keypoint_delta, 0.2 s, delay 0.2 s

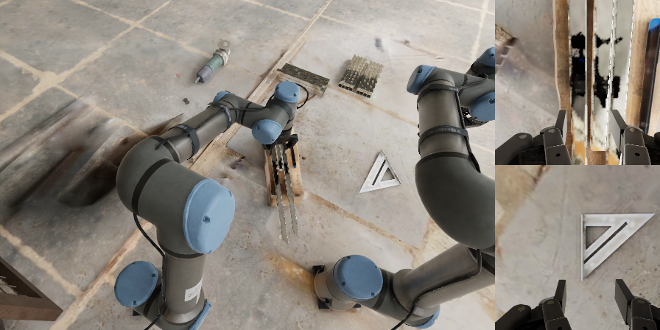R 641 732 586, 0 100 1, -98 1 -20, 49. L 121 855 590, 0 100 0, 100 0 7, 44. Camera 1007, 1 85 53, 100 -1 0

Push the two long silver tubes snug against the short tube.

R500500500495500499504500501 L504507623544501502457501496
